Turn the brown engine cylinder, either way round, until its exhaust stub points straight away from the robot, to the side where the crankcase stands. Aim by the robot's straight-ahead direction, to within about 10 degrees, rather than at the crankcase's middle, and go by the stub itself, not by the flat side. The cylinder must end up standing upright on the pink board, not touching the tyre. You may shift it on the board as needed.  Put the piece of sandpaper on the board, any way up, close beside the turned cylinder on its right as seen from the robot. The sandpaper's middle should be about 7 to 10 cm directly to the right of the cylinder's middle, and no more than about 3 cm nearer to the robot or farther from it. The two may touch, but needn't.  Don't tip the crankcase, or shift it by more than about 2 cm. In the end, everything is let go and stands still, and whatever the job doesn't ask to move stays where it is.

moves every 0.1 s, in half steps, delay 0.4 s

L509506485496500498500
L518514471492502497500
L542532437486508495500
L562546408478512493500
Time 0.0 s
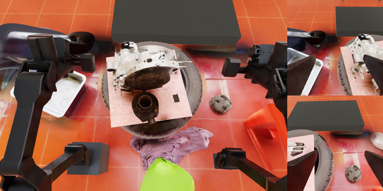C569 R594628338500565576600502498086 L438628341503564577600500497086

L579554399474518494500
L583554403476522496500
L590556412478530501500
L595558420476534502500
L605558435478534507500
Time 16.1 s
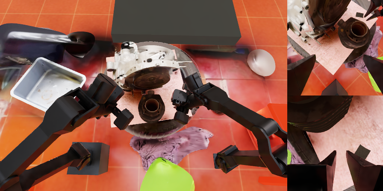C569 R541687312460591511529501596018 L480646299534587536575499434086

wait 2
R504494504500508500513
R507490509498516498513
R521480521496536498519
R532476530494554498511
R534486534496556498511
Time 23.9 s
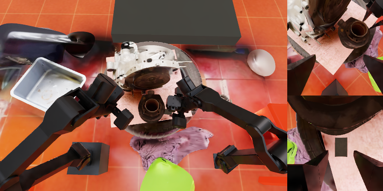C569 R538687305462592502514503599050 L480646299534587536575499434086

R518488495500506498508
R506498498
hold
hold
hold
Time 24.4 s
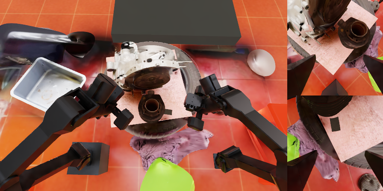C569 R554675303466594510530500595087 L480646299534587536575499434086

hold
hold
hold
hold
hold
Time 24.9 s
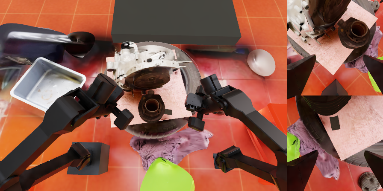C569 R554675303467594510530500595086 L480646299534587536575499434086

hold
hold
hold
hold
hold
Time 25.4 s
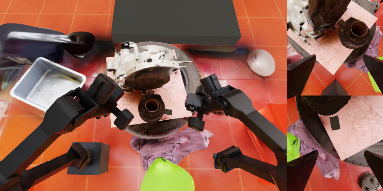C569 R554675303467594510531500595086 L480646299534587536575499434086

hold
hold
hold
hold
hold
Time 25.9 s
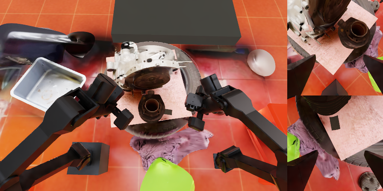C569 R554675303467594510531500595086 L480646299534587536575499434086

done
